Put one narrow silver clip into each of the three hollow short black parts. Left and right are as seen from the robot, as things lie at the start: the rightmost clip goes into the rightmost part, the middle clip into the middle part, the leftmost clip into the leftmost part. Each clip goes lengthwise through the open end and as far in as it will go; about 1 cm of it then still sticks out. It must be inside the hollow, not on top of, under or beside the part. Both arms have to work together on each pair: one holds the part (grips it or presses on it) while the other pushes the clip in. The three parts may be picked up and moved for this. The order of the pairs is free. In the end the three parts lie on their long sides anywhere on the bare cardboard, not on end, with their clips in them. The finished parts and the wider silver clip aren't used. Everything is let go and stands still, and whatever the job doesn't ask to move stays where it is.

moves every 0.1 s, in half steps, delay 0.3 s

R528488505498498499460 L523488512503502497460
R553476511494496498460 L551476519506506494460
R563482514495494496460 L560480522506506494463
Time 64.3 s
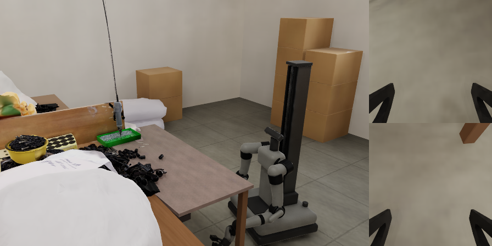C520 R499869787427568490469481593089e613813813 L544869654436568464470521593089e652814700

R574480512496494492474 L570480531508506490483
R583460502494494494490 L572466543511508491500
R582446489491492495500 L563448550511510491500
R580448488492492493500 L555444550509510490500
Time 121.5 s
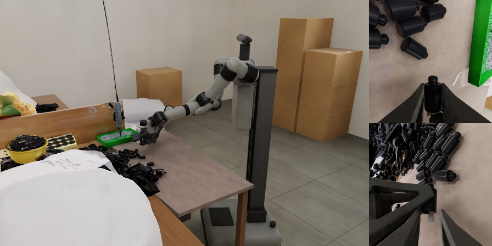C520 R442690695449546427482577561023e547646742 L436692693452575546457434562019e529626695

R486502549538514502500 L524498411460514502490
R482500551538516504500 L530506415462516500490
R482498545536514504500 L536516420462516498490
R480500547536514504500 L534514414462516498490
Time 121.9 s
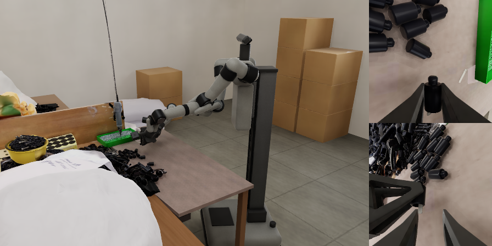C520 R443689701444553436484569571028e551648742 L438691689455579541462441572019e529628693

R476502549536516504500 L532514415462516498490
R474498545536516506500 L532512413460516500490
R472500539536514504500 L532516417460516500490
R472506541536514504500 L532522417460516500490
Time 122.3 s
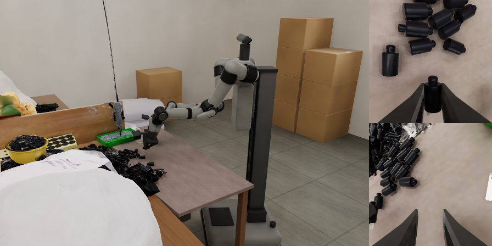C520 R440690710438566457491548587028e550648741 L444693676460588526473461588019e535636687

R470512541536514504500 L528532425460516500490
R470516539536514504500 L521542433460518500490
R478526531536516504500 L510530458476510501490e520506463
R483532523536516504500 L501516474490502502490
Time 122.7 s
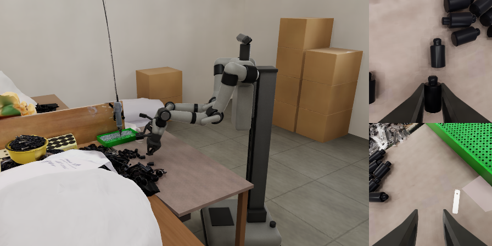C520 R435691717433571478498528596028e548646740 L449696665463592510483483597019e542642678

R494522510522508501500e483476479 L495500484496500504518
R498500506508502500500e497488484 L497498488496500502518
R496490504 L499498488496500502515
R498496504 L497496488
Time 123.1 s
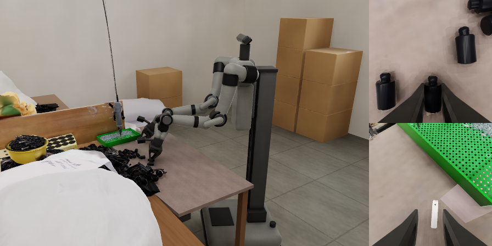C520 R430698723430571505507501600028e542640738 L452702658463593499490498599019e546644672

R502500506 L495494488
R502502508 L495494488
R502500506 L496496492
R502500504 L496474496
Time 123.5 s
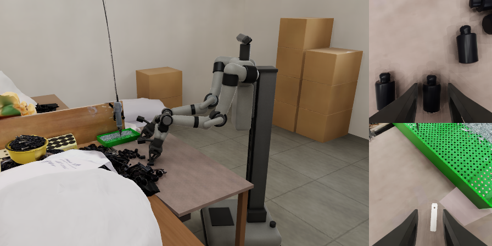C520 R429697722429570506508500600028e541639736 L452703658463593499490498599034e546644672

L498452496
L479446511500494500500
L455448524500490500500
L450456536502490500500
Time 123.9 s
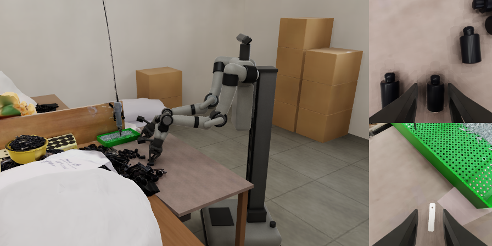C520 R429697723429570506508499600028e541639736 L452701657463593497490499600034e545644672

Re503494486 L452472534502490502500
Re503494486 L457490528502490502500
R500498496 L460496530502494500500
R498496498 L467494524500496500500
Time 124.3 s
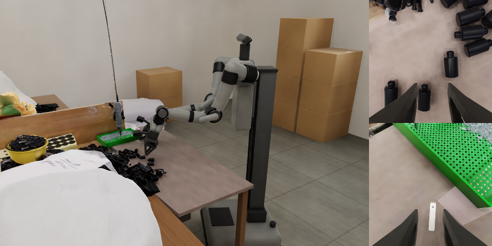C520 R430697723429570507508499600028e541639736 L445692660463593494484500599034e539639677

L469486516500496504500
L477488513
R502504502 L492500508
R504508502 L500506504
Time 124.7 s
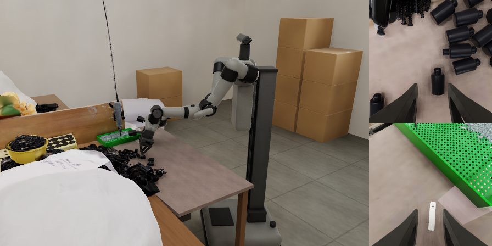C520 R430697723429570506508499600028e542639735 L440694664464593493480500598034e532632682

R506512502 L504508504e501502518
R510516502 L506512504e503502518
R512520503 L507514514
R508514504 L501506510
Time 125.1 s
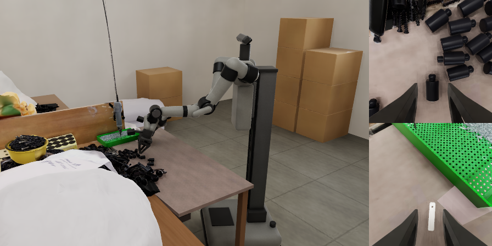C520 R430697723429570506508499600028e542639735 L437693665463593492479500598034e530630683

R504508502 L500502508
R502504502 L498498508
R502504502 L498496508
L498498508
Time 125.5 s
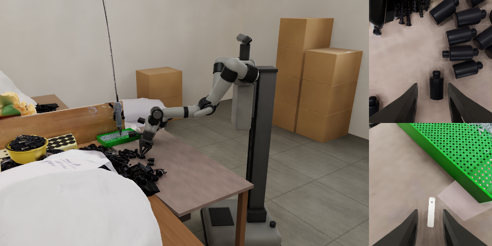C520 R431700723429570506509500600028e542640735 L439696664464593491478501598034e531631685

L500500506
L498498506
hold
L498496502
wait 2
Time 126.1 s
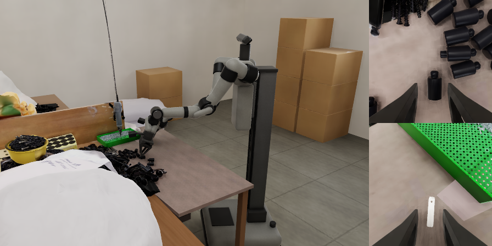C520 R431700723429570506508499600028e543640735 L439696665463593491478501598034e531631685

R502502500500500500494 L502508502
R506506500500500500494 L502518504500498500500
R506510502 L504522504
R506508502 L506522500
R502504500 L500516496
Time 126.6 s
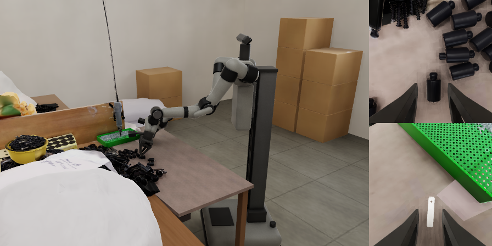C520 R431701723429570506508499600024e543640735 L438696666462592492479500598034e531631685

R502504500 L502516494
R506504500 L500508494
R510506500 L498502494
R512506501500500498484 L498498492498498500465
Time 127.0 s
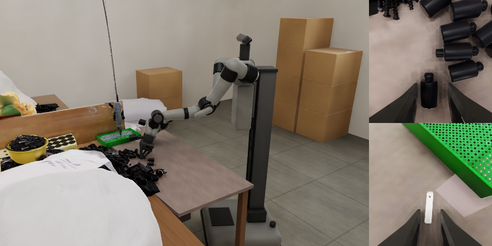C520 R432702724429570506508499600022e543641735 L439702667463593493478499598034e531631686

R508506500500500498484 L500498492498498498465
R508506502500500498495 L500498494498500498480
R506504504 L500496496498500500481
R506504502 L500496494498500500481
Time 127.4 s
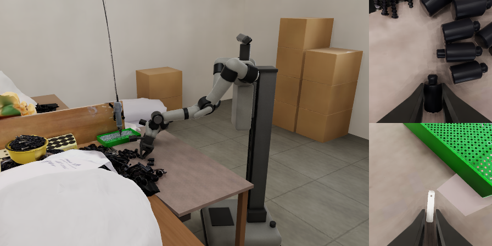C520 R433702723428570506508500600009e544641735 L439703667463593492478499598019e531630685

R506504502 L502498494498500500482
R506484506486494491506 L502482502512494501490
R507464512473488487500 L500466508524490501490
R512452501467486488500 L497460520530490504490
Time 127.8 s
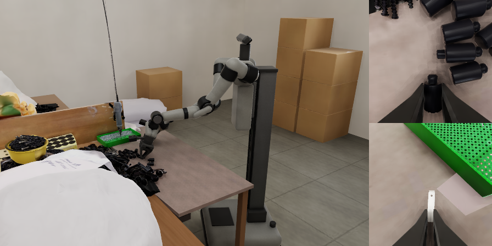C520 R433702723428569506508500600007e545642735 L439703667463593492478499598019e530630685

R515446481466484490500 L492460536532490504490
R520452461464484490500 L492468548532490504490e491484526
R522458461466486490500 L493476550532490502490
R526466455464484490500 L491478554532490504490
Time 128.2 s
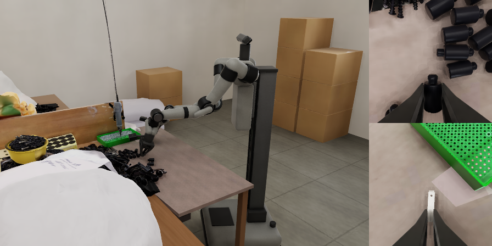C520 R436698725436576487501517599007e547644738 L439697668462593503471485595019e530630686

R524468455464484490500 L488478549532490506490
R524470457464484490500 L491486556532492504490
R522472459466486490500 L493486554532492504490
R520470459466486490500 L493488556532490504490
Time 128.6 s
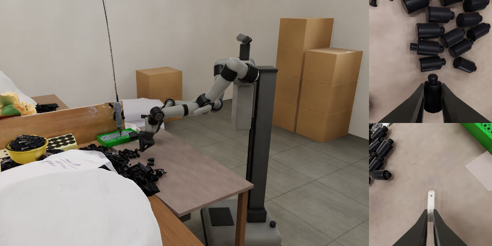C520 R443693716447575461493541591007e548646739 L438694676460589520464465586019e529627690

R516468459468486492500e487496519 L493492552530490504490
R505474474480492497500e489498519 L494492536520496503490
R503484478484492495500 L495490528516496503490
R503488478484492495500 L495488524516494503490
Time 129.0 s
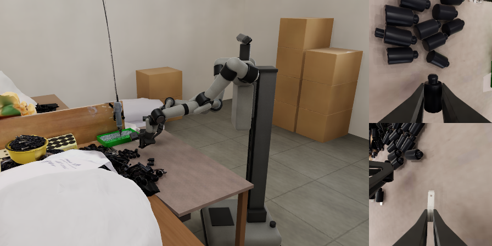C520 R449691709458569441489561579007e548646740 L437693684456583533459448575019e528625693

R501482474484492497500 L499492526514496503490
R501482476486494497500 L499494526512498503490
R499482484488496497500 L501496522512498503490
R491486488494498500500 L502498508506498500490e506510498
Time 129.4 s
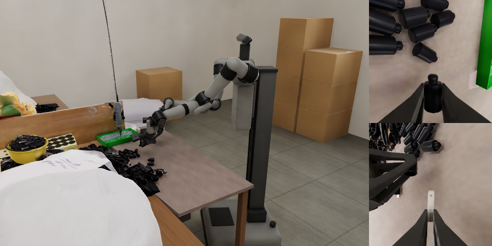C520 R452689704465562430488571569007e546646744 L437693689453578541457439566019e528625694

R483488489 L502498504
R477486489 L504502496
R476484491 L504502494
R482482491 L504500496
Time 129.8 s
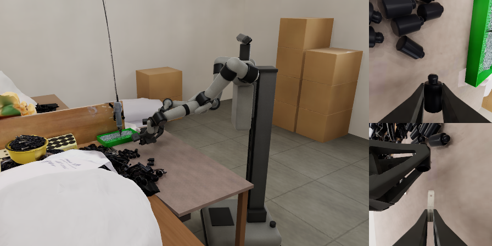C520 R453690701470559425488576564006e545645744 L436692694451573547457433560019e528625695

R486482491e494494506 L504500498
R488484493e496496508
R490486499
R492486498
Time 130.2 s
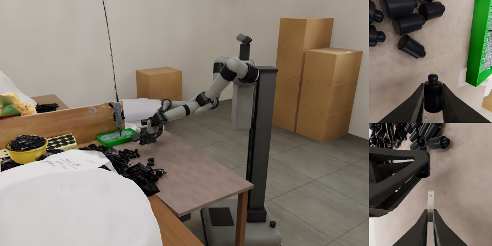C520 R451690700470559425488576564006e543644745 L436692694451574547456433560019e529626695

R492486494
R492486494
R494490498
R496492498
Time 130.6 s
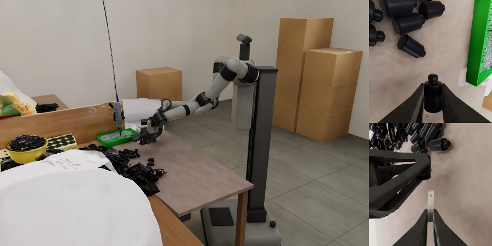C520 R451690700469558424489577563006e542644746 L436692694451574547456433560019e529626695

R500496496
R500496498
hold
hold
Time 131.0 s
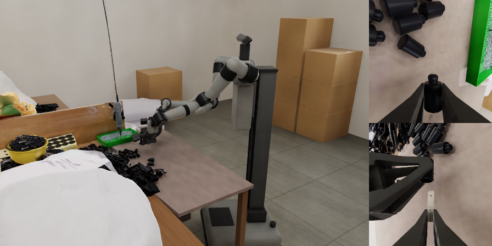C520 R450688700469558425488576564006e542644746 L436692694451574547456433560019e529626695

hold
R494496496
R488492491
R488492493
R488496501
R492502504
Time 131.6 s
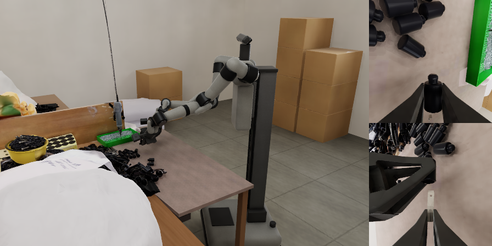C520 R450688698469557424487577563006e541643745 L436692694451574547456433560019e529626695

R494504504
R494500502
R494500502
R492502502
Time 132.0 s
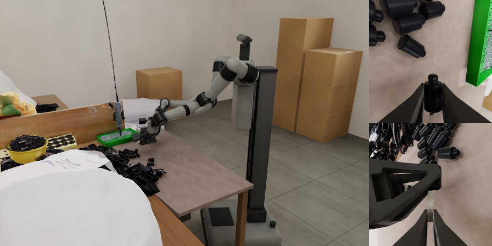C520 R448687697469557424487577563006e540642745 L436692694451574547456433560019e529626695

R488504501e489492513
R486502503e487490513
R488500509 L502498506
R489500511 L502500508
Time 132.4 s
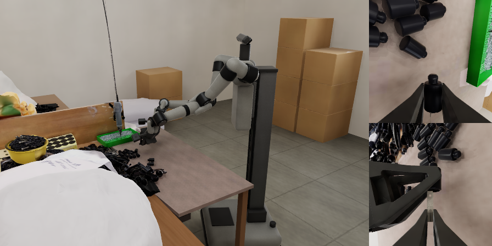C520 R447687696470557424487577562006e539641745 L436692693451574546456434561019e529626695

R489500511 L502500508
R490500509 L502500508
R494500508 L502498504
hold
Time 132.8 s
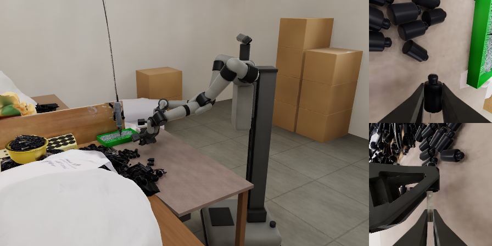C520 R447687695470556423488578562006e537640746 L436692692450574545456434561019e529626695

hold
hold
hold
hold
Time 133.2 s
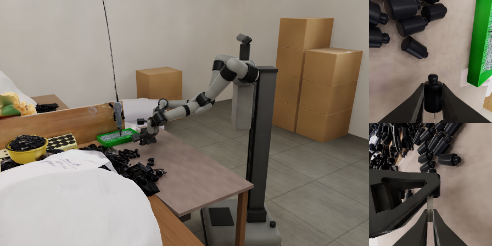C520 R445687696469557424487577563006e538640746 L437692693451574546456434561019e529626695

R496506498497510512500
R492510494495520520500
R501510488493514514500
R501508488494512510500
R493502490495516516500
R493502486495518516500
R495504488495516512500
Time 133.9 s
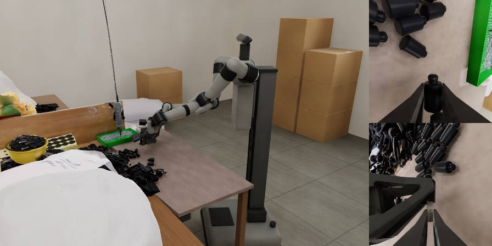C520 R444690696457552426486577563006e543644745 L437692693452574547456433561019e529626695

R493500488495514512500
R494498494498510508500 L500498504
L504498508
Re500500506 L503498510
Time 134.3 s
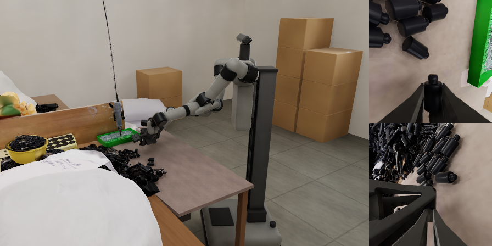C520 R442690694443543430484577561006e549647742 L436692692451574546456434561019e529626695

Re500500508 L501498510
L501498510
L504498508
L504498506
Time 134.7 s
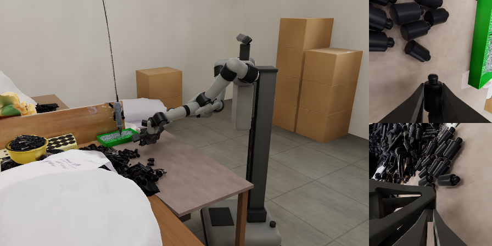C520 R441690693440542431484578561006e551648741 L436692692451574545456434561019e529626694

L502498508
L502498508
L504498506
L504498506
L502498506
L504498508
L504498506
L504498506
R500498500502500500519 L502498508
R500498500502500500519 L504498508
R500498500502500500512 L504498506
R498494496 L502498504
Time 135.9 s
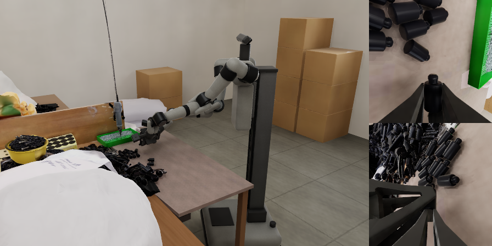C520 R441690693440541432484578561009e551648741 L436692692451574545456434561019e529626694

R498494496 L500498504
R500494496 L500498504
R500496496 L500498504
R514492503 L496500502
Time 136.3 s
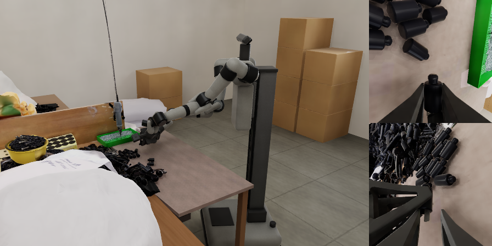C520 R441691694440543432484577562023e551649742 L436692692451574545456434561019e529626694

R527490511 L492502500
R527486513506496502506 L499498476486506501490
R523490515514492503506 L509496444468512502490
R517492523520490503500 L519500433460516500490
R513494529522492503500 L523506439464516498490
R510496531524492503500 L525514437464514498490
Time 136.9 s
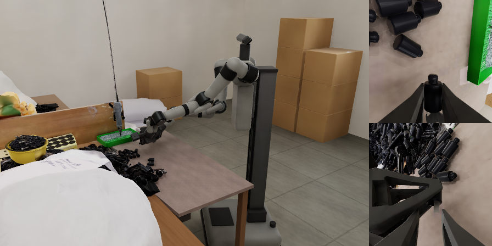C520 R444688696440543433482574564027e554651743 L436692693454577545459437566019e528626694

R507488526524490505500 L525514435462514500490
R505486528524490505500 L525516439462516500490
R505488528522490505500 L525518439462516498490
R507488528522492505500 L525522439462516498490
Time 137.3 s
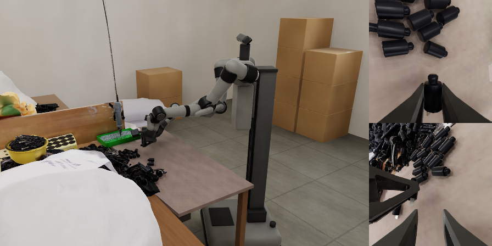C520 R447687700443550435477566572028e555652746 L440692685459585532468454583019e532631692

R507490528524492505500 L523524443462516500490
R507490528524490505500 L518534453462518500490
R504488530522490505500 L512542459462518500490e524518463
R502488530522492505500 L505530470476510503490
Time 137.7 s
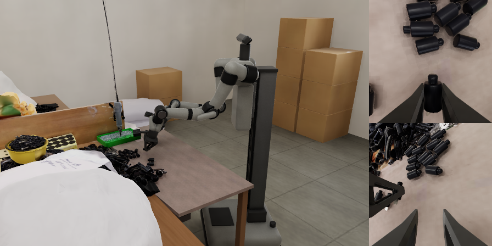C520 R448684705445558440469552580028e554652752 L445695676463592512481480596019e537638686

R505488526522492505500 L503520478490500501490
R505492516514494503500 L499506488496498502518
R501496512506498500500 L495496490498500504518
R502500506 L495494490498500504515
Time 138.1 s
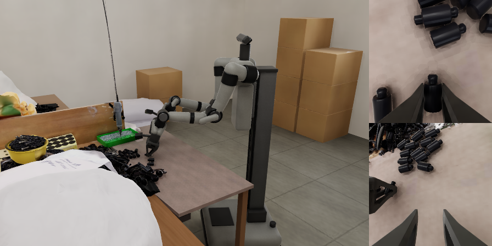C520 R448682709446564445463540584028e553652757 L447702672464593498491498600019e541641681

R502500504 L493494490
R504502504 L495496490
R504502504 L493494490
R502500504 L496496492
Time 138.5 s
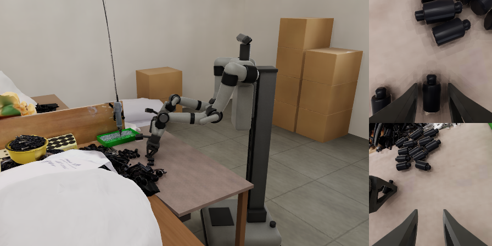C520 R448681711446566447460535585028e552651759 L448703671464593498491499600034e541642681

L498474494
L498452498
L514444501
L524450505
